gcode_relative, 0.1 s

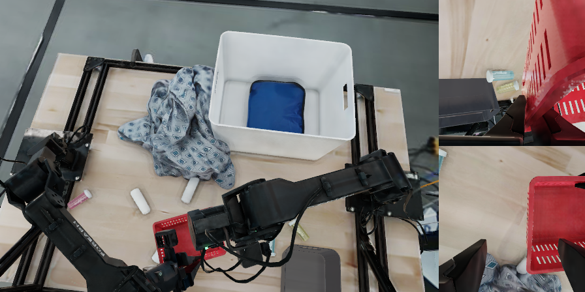R -163 -51 203, -5 15 -99, -39 91 16, 54. L -235 12 138, 42 -59 -69, 90 36 24, 3. Camera -230 -25 873, 36 3 -93, 11 -99 2

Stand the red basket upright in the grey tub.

T1 G91 G1 X-1.7 Y3.0 Z-4.2 A0.2 B0.0 C0.0 S41.4
T2 G91 G1 X0.0 Y0.0 Z0.0 A0.0 B0.0 C0.0 S0.0
